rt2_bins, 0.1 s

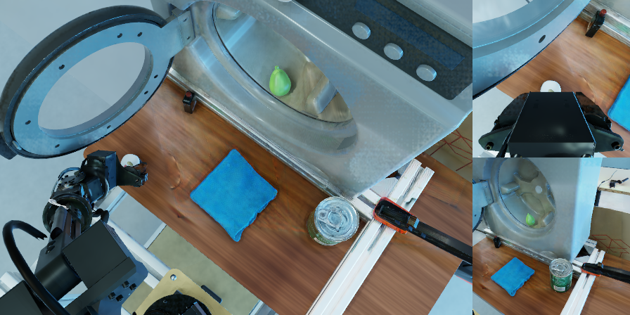R 118 227 62, 45 18 -88, 53 -84 10, 50. Camera 93 -25 770, 21 17 -96, 62 -78 0

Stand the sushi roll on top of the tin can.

0 130 129 124 129 128 128 0
